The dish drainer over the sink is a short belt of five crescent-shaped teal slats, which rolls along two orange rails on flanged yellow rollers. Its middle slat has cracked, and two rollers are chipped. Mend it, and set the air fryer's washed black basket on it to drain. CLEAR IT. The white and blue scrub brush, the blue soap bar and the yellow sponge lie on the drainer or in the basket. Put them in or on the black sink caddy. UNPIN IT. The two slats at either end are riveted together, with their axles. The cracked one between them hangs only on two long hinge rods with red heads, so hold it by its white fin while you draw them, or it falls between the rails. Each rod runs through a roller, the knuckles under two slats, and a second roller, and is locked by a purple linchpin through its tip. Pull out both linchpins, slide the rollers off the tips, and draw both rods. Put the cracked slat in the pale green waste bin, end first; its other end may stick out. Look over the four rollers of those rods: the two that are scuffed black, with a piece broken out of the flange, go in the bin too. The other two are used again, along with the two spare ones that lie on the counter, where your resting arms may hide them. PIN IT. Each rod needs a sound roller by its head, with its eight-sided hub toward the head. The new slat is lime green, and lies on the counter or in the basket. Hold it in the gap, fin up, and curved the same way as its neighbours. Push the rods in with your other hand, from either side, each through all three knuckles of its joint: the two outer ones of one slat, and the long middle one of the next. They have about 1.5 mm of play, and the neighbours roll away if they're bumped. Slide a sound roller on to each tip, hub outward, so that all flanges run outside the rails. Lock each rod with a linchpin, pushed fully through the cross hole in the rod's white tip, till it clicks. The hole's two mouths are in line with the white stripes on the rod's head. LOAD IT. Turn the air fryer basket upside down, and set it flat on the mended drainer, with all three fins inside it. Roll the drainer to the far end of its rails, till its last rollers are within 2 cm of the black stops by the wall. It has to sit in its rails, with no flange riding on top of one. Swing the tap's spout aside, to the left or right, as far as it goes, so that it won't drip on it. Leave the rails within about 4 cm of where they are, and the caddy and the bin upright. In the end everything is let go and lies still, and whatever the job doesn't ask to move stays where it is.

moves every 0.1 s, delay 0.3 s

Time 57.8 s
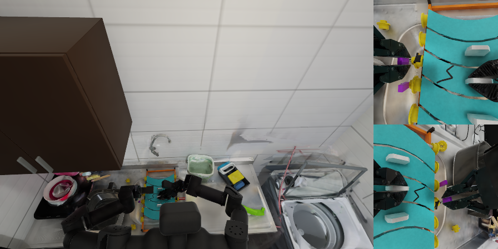C546 R458817373429571493491500600008e574746336 L421817379497596529508530405014e376732300

L521459532501493488490
L523466537503490484490
L523477538504489482490
L522492533504487480490
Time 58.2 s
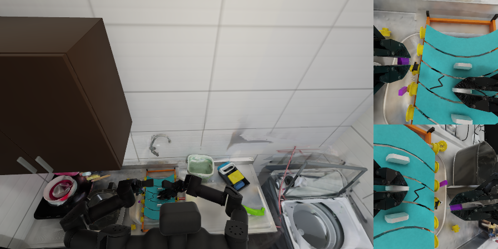C546 R458817373429571493491500600008e574746336 L426805384504596528517527405014e377730303

L522500530504486478490e520536494
L517509521506486478490e520541481
L514515514507485478490
L509521506507485479490
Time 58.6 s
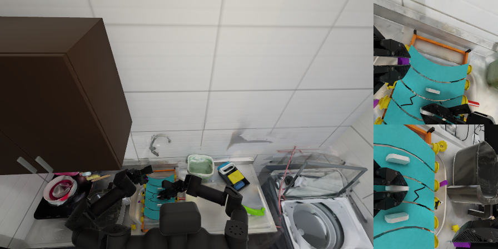C546 R458817373429571493491500600008e574746336 L435796399524591535539524411014e382737305

L506522503509485480490
L503526498509484481490
L502529495509484481490
L502529494510484481490
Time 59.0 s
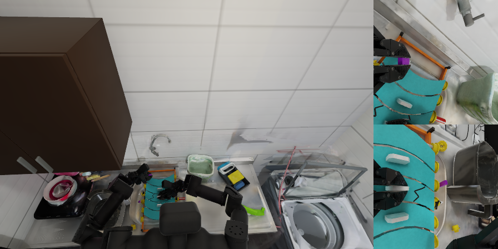C546 R458817373429571493491500600008e574746336 L441799407541572556565520426014e391754292

L500529493510484481490
L500528493509485482490
L499527494508487484490
L500519495504492490490
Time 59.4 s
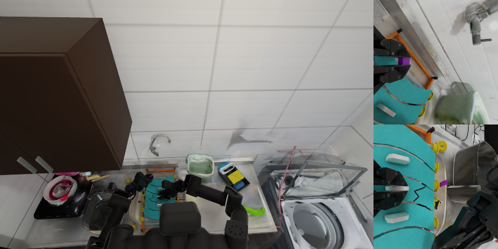C546 R458817373429571493491500600008e574746336 L442807408543549576583511445014e404765276

L500514496501495495490
L499510500502497497490
L500517499501497497490
L501514499500498499514
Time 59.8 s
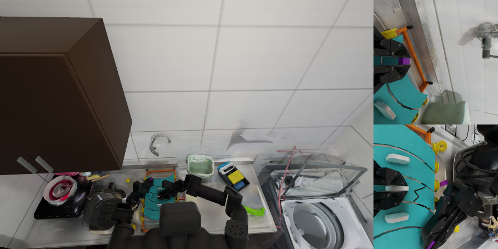C546 R458817373429571493491500600008e574746336 L442813407540537584590502456014e414769269

L503505500500500500512
L502503499500501500510
L500503499
L500503499
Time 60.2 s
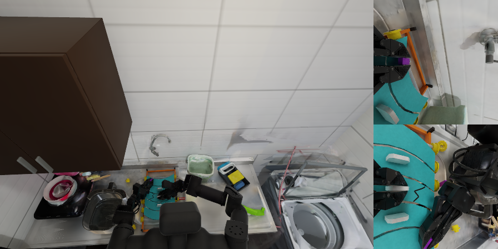C546 R458817373429571493491500600008e574746336 L441817407539534586591500459021e416770268

L500503499
L500503499
L500503499
L500502499
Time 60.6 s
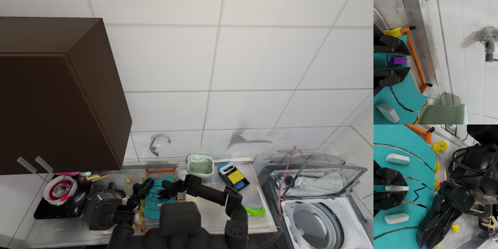C546 R458817373429571493491500600008e574746336 L441817407539534586591500458024e417770269

L500502499
L500502499
L500502499
L500502499
L500502499
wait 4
L498487494
L495473488499500501500
L494473489499502502500
L496477494500504503500
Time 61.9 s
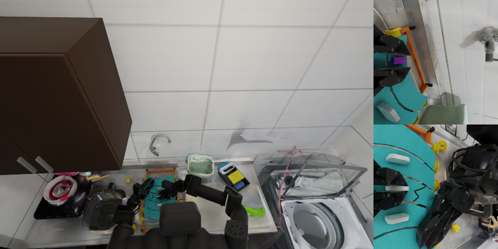C546 R458817373429571493491500600008e574746336 L441817406539535585591500458024e415770267

L495484490495508507500
L494484485491513511500
L491482482490516514500
L491484481490517515500
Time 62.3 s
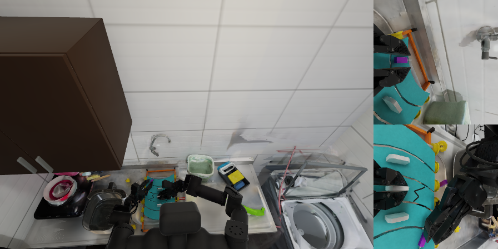C546 R458817373429571493491500600008e574746336 L439813400541544580589502453024e408766264

L491485481491517517500
L492486480491517518500
L494488478492518519507
L494489479493518520507
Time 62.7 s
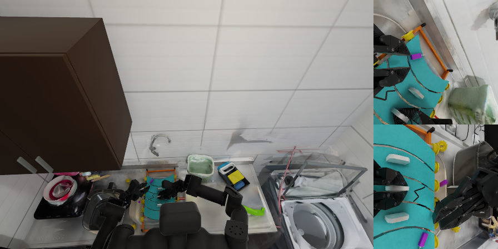C546 R458817373429571493491500600008e574746336 L434811390545566560575509435024e393756268

L494493477493517521509
L494494477494517521506
L495497477495517521505
L495499478496517521500
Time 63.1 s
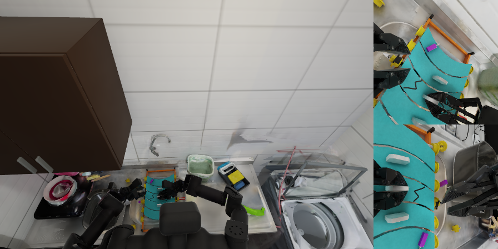C546 R458817373429571493491500600008e574746336 L429810379534585541555517418031e380743277

L496502478498517521500
L496504479499517522500
L499504481499514518500
L503502485500512513500
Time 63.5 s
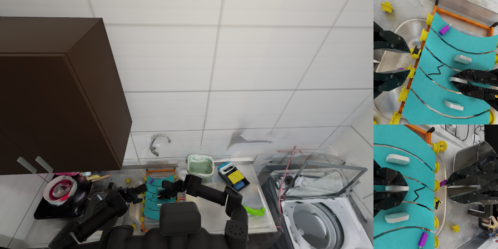C546 R458817373429571493491500600008e574746336 L424812371515594530532524408036e374734284

L504499493500507507500
L506499497499503501500
L506496503
L506497501
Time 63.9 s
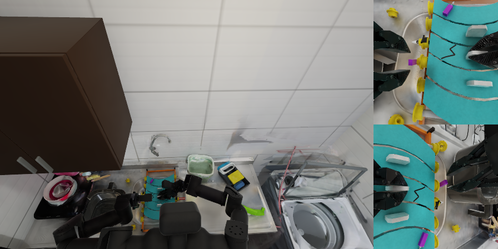C546 R458817373429571493491500600008e574746336 L421815363496596528510528405036e373731289

L506496502
L506496502
L505497501
L503499500
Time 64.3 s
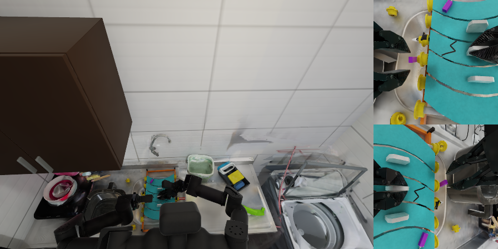C546 R458817373429571493491500600008e574746336 L421815363495596527509528404036e373731290

hold
hold
hold
L501508504
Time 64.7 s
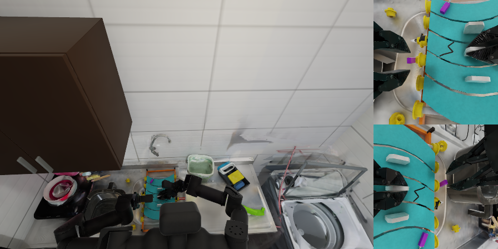C546 R458817373429571493491500600008e574746336 L422814363496596528509528404036e374731290

L501517507
L499522507
L499522506
L499514503501500500485
L499506500502500500485
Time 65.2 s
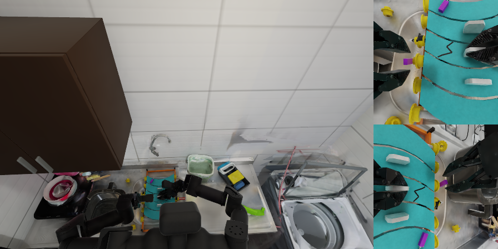C546 R458817373429571493491500600008e574746336 L423819366497596528508528404036e375733290

L499502498501500500468
L499500499500500500475
L499500500500500500486
L499500500500500500488
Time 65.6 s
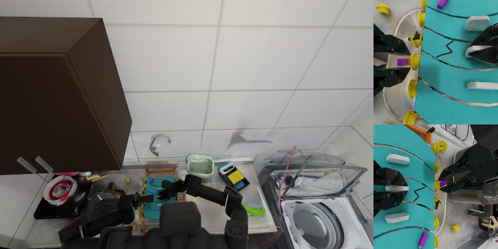C546 R458817373429571493491500600008e574746336 L423822367497595530508530405015e376735290

L499500500500500500488
L499500500500500500488
L500497499
L500494498
L500491497
L500490498
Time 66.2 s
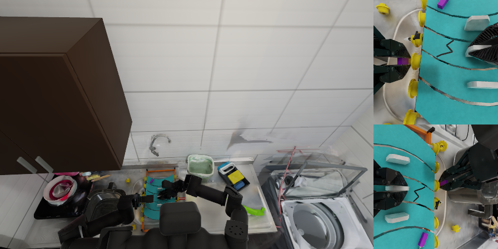C546 R458817373429571493491500600008e574746336 L423822366497595530508530405014e375735290

L500493499
L500497500
hold
hold
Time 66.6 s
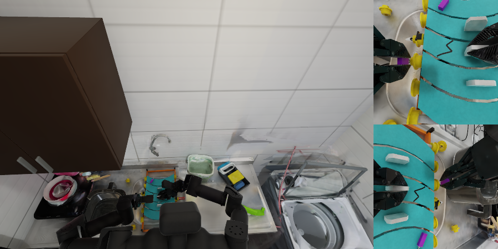C546 R457816373429570493490500600008e574746336 L423819365497596530508530405014e375733290

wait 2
R499499500 L501492498501499499490
R499498499 L502485497501498498490
R499498499 L502487499501497496490
R499498500 L502493501501495494490
R499498500 L503496504503491488490
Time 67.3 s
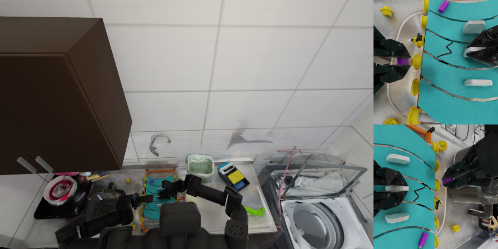C546 R458817373430571493491500600008e574746336 L423817365498595530510530405014e374732289

R499498500 L505497505504487482490
L502498505504485480490
L501502504503484480490
L502504504503483479490
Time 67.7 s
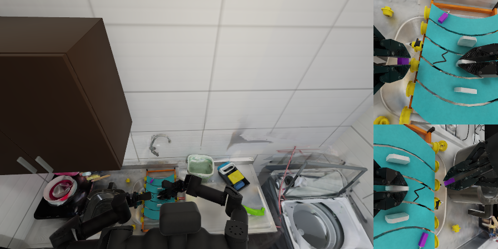C546 R458817373430571493491500600008e574746336 L426813367512593535527531409014e373731283

L504504504504482479490
L505504505506482479490e527534455
L507503506507483479490e533535457
L506503508508482480490
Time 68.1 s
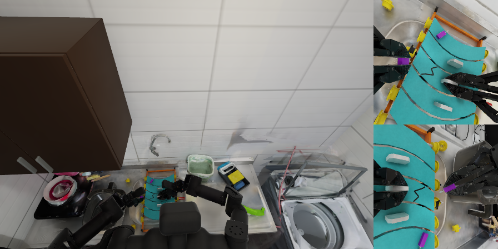C546 R458817373430571493491500600008e574746336 L428811371529584546554525420014e376735270

L507502511510482481490
L510503512512482482490
L510504512512481483490
L513506514512481484490
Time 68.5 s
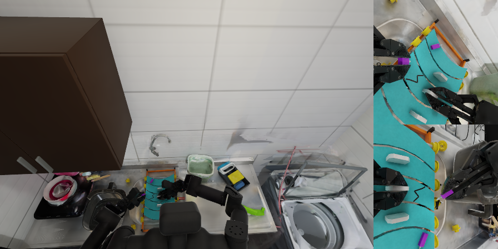C546 R458817373430571493491500600008e574746336 L432811376538567564577516438014e389748255

L515506517513482485490
L520509521512485487490
L522511525510488490490
L517508519506493494490
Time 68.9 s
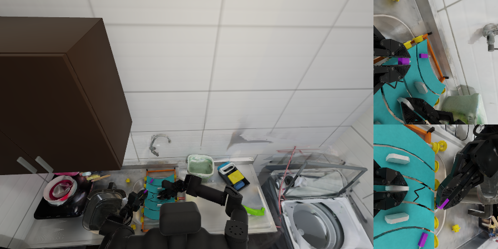C546 R458817373430571493491500600008e574746336 L436811383531544584592507463014e405758247

L510504511503497497490
L504509506
L505516504501499499490
L504512502500499499514
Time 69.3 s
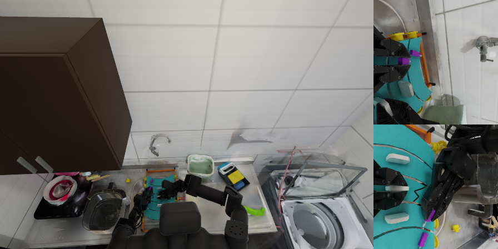C546 R458817373430571493491500600008e574746336 L442814390524533591597501474014e418765249

L503505500500500499512e497500503
L502502499499500500510e495499501
L501503499
L501502500
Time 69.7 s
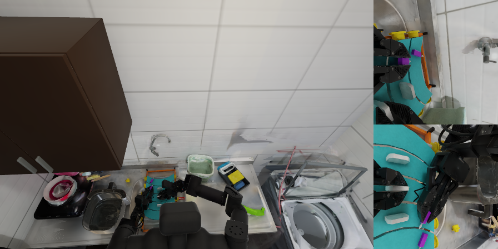C546 R458817373430571493491500600008e574746336 L443817391524531592597500475021e419767251

L502502500
L501502499
L501502499
L501502499
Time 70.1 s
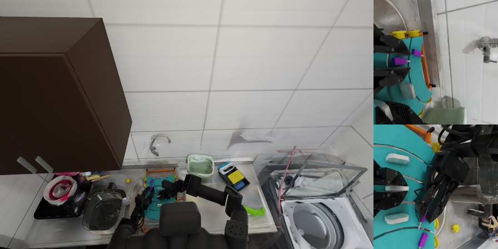C546 R458816373430571493491500600008e574746336 L442817391523532592597501475024e418766251

L501502499
hold
hold
hold
hold
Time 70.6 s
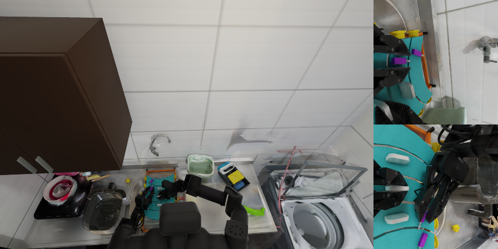C546 R458816373430571493491500600008e574746336 L442817391523532592597501475025e418766251

hold
hold
hold
L499487494
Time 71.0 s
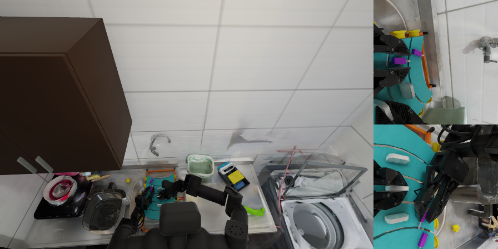C546 R458816373430571493491500600008e574746336 L443817391523532592597501475025e418766251

L497473488499502501500
L494474490499503502500
L493483495499503503500
L493493494494509507500
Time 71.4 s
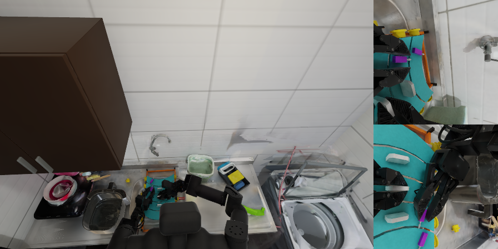C546 R458816373430571493491500600008e574746336 L443814388525535591596500474025e416765250

L490493492490514510500
L485492493489516514500
L487493492488518515500
L488493492489519516500
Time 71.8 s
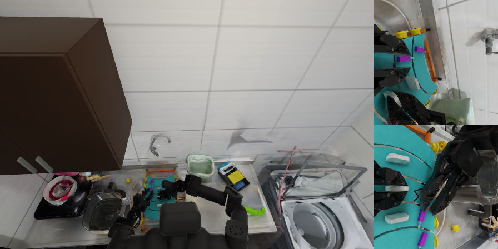C546 R458816373430571493491500600008e574746336 L441814384532547582592505462025e407759249

L487491494490519518500
L487491493491518519507
L488490493492519520507
L489493491493519521508
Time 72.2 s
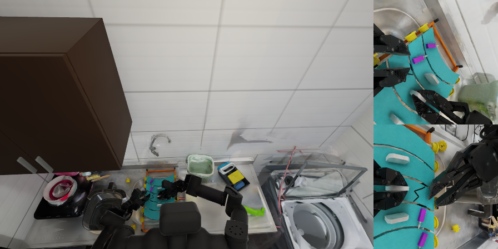C546 R458816373430571493491500600008e574746336 L435816377537570561577513438025e389750259

L489494492495519521505
L491497492496518522505
L491499493497518523500
L494501494499518522500
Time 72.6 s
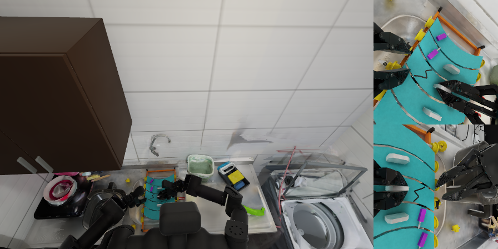C546 R458816373430571493491500600008e574746336 L430816371527586542553523419033e377739273

L494503495500518522500
L497503495500515518500
L500502497501513515500
L501499501501507508500
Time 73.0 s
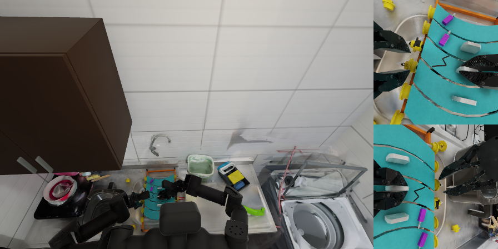C546 R458816373430571493491500600008e574746336 L424819366505594534523532408036e374732285

L506498501
L505495505
L505497503
L505497503
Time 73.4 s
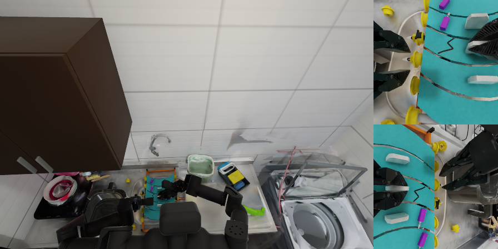C546 R458816373430571493491500600008e574746336 L422820365495594534509534406036e374733289

L504497503
L503497502
L503498502
L502499501
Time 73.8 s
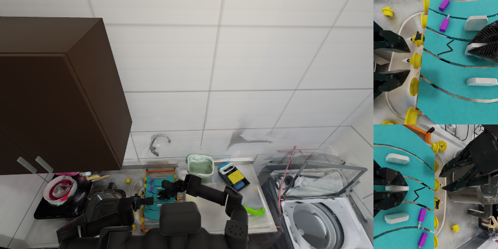C546 R458816373430571493491500600008e574746336 L423820365495594534509534406036e374733290

hold
hold
hold
L498508502
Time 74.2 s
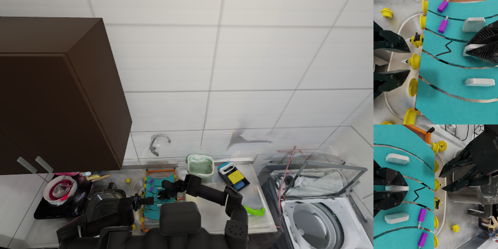C546 R458816373430571493491500600008e574746336 L423820365496594534508534407036e375733290

L497516505
L496521505
L498521505
L499513501500500500464
L499506499500500500464
L499502498499500500474
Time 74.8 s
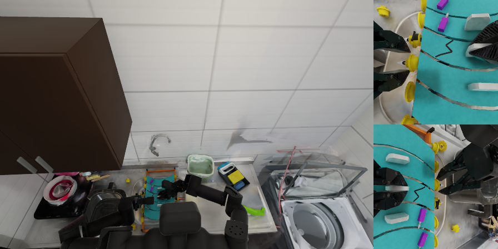C546 R458816373430571493491500600008e574746336 L423825368496594535508535407036e376735290

L499501499500500500482
L499501499500500500482
L499501499500500500482
hold
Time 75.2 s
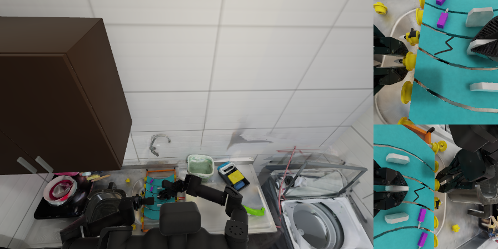C546 R458816373430571493491500600008e574746336 L423827368497594535508535407020e376736290

hold
hold
hold
L488500498
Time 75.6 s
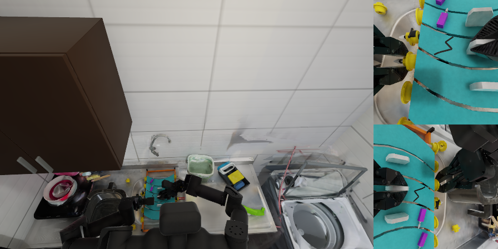C546 R458816373430571493491500600008e574746336 L423827368497594535508535407020e376736290

L477500497
L465500496
L461500496
L471500497
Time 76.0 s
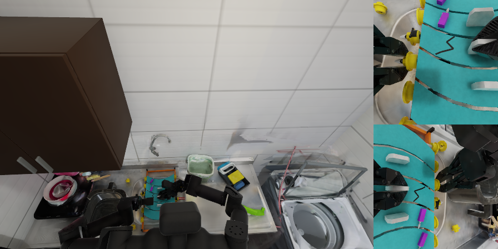C546 R458816373430571493491500600008e574746336 L421827368498594535508535407020e375734289

L484500498
L498500499
L498499501
L500488501
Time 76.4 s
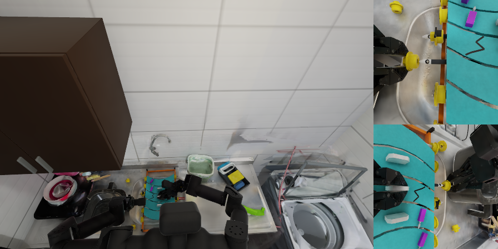C546 R458816373430571493491500600008e574746336 L409827366497594535508535407020e371725286

L501477501
L500464511500499502490
L499457520499499505490
L501443534500499506490
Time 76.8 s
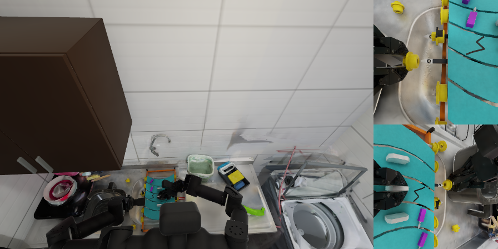C546 R458816373430571493491500600008e574746336 L409825366497594535508535407020e370724286

L504437537500499506490
L498440545501499506490
L493448547501499506490
L481461551500498507490
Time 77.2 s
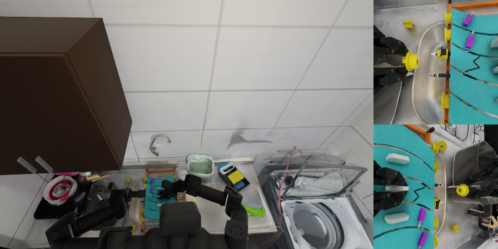C546 R458816373430571493491500600008e574746336 L407804374487595529507531405020e371723292

L475470554500498507490
L467484556500498507490
L463494556499498507490
L462510547498498507490
